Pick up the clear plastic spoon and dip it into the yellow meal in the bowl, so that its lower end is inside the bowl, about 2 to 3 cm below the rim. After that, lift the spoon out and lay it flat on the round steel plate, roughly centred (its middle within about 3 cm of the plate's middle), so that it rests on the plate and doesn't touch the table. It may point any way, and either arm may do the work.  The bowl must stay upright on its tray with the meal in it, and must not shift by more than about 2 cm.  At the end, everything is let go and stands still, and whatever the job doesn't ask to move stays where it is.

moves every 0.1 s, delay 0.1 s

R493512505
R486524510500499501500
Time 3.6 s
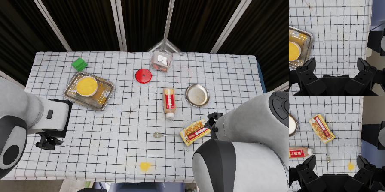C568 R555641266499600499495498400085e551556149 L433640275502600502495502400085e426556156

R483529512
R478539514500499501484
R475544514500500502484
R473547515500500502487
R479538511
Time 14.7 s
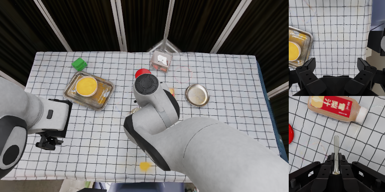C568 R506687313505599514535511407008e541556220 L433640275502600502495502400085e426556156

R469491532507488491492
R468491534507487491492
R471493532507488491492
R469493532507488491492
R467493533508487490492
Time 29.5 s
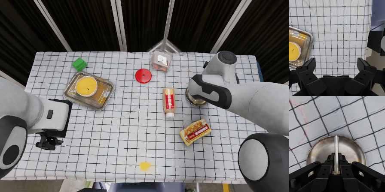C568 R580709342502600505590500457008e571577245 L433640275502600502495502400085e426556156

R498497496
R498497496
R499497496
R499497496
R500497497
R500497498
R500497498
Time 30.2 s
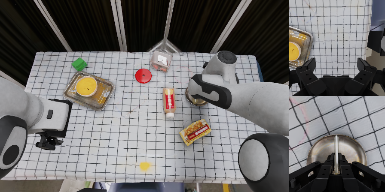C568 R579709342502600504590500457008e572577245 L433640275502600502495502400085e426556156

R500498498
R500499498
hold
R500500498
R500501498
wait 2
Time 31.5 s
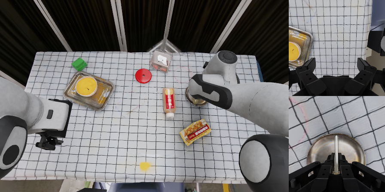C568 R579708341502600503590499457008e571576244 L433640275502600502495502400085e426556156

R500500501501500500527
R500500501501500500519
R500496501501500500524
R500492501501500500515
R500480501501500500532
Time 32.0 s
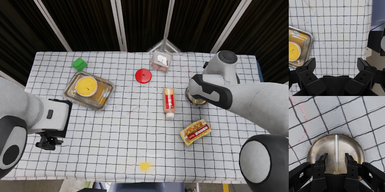C568 R579707341502600504590499457040e571576244 L433640275502600502495502400085e426556156

R499469501500500500524
R499457499500500500532
R499449497499499500523
R500451495498499500515
R500457494498499500506
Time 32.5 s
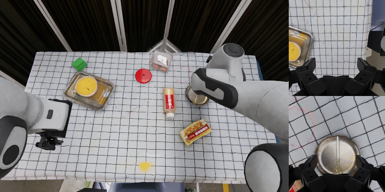C568 R579695343502600506590500456082e570571240 L433640275502600502495502400085e426556156

R500473494
R499488494
R499498494497498501500
R499503495497498501500
R500503497
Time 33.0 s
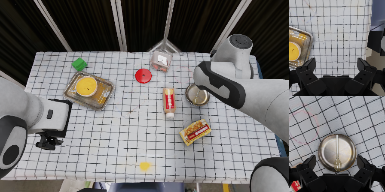C568 R579686342503600506590500456085e568566235 L433640275502600502495502400085e426556156

R500502498
hold
hold
R500500502
R500500503
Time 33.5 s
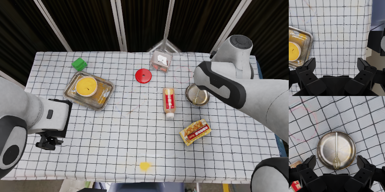C568 R579686341502600504591500458085e569566235 L433640275502600502495502400085e426556156

R500500503
R501500504
R501500503
R501501503
R500502502
R500502502
R500502501
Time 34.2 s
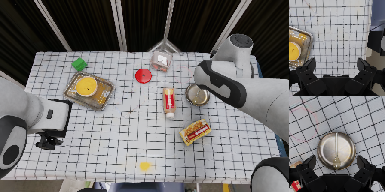C568 R579686341502600504591500458085e569566235 L433640275502600502495502400085e426556156

hold
hold
hold
hold
hold
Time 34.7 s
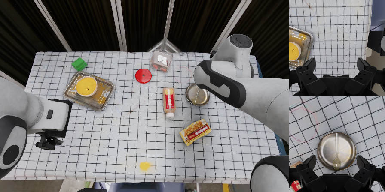C568 R579687341502600504591500458085e569567236 L433640275502600502495502400085e426556156

hold
hold
hold
hold
hold
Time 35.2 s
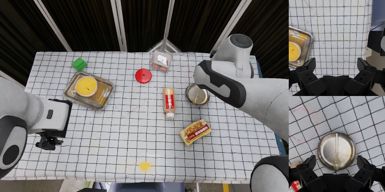C568 R579686341502600504591500458085e569567236 L433640275502600502495502400085e426556156

hold
hold
hold
hold
hold
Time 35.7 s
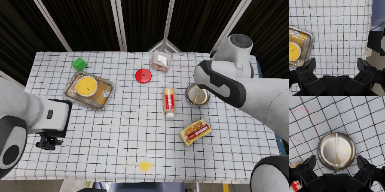C568 R579686341502600504591500458085e569567236 L433640275502600502495502400085e426556156

done
